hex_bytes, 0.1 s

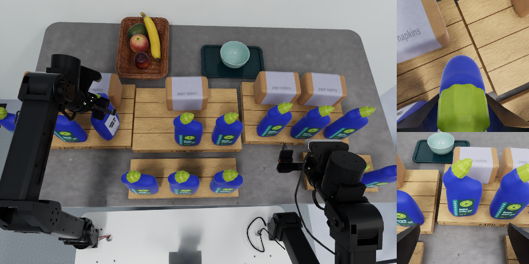R 304 636 216, -2 61 79, 100 0 2, 88. L -254 711 355, 15 93 32, 93 -3 -36, 35. Camera 932, 5 93 37, 100 -6 0

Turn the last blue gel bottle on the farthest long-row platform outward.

8008008008008008000157C97E87E38BD7FD623FFF
